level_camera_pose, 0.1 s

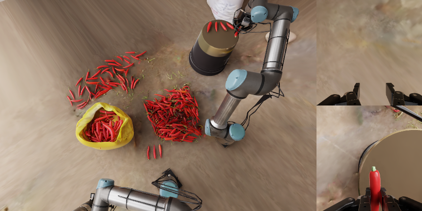R 563 922 849, 1 100 2, -91 0 42, 19. L -374 1111 -263, 0 100 0, -4 0 -100, 49. Camera 1328, 0 95 31, 100 0 0
R641731462501600502409500542019 L407778184500600500496500400049

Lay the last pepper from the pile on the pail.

R640735462501600502408500539019 L407778184500600500495500400050
